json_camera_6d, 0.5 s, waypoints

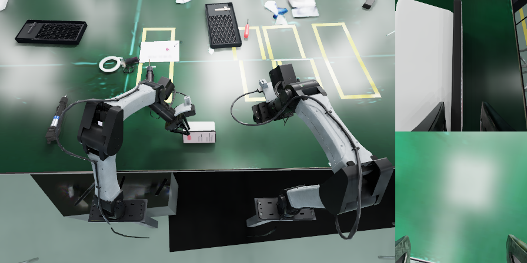R 246 -58 782, -7 16 98, 96 -25 11, 80. L -43 -7 879, 66 58 49, 1 64 -77, 30. Camera 848, -2 -46 -89
{"right": {"position": [0.246, -0.058, 0.782], "rotation": [-0.264, -0.955, 0.140, 0.962, -0.250, 0.110], "gripper": 0.080}, "left": {"position": [-0.043, -0.007, 0.879], "rotation": [0.755, -0.510, -0.413, 0.009, 0.637, -0.771], "gripper": 0.030}}

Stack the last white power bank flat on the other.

{"right": {"position": [0.246, -0.058, 0.782], "rotation": [-0.263, -0.955, 0.139, 0.962, -0.249, 0.110], "gripper": 0.081}, "left": {"position": [-0.103, -0.066, 0.816], "rotation": [0.741, -0.439, -0.508, -0.005, 0.753, -0.658], "gripper": 0.060}}
